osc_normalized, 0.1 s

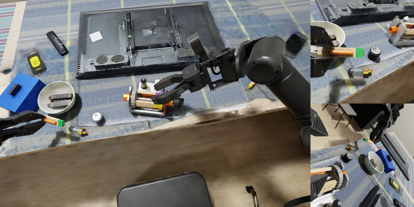R 439 -13 159, -2 88 -48, 82 -26 -51, 77. L 431 403 116, 43 -54 -73, -71 30 -64, 21. Camera 184 30 691, 38 -7 -92, -17 -98 0

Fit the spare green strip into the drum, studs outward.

[0.011, 0.105, 0.057, 0.085, 0.169, -0.018, -0.05, 0.021, -0.131, 0.081, -0.090, -0.159, -0.072, 1.00]
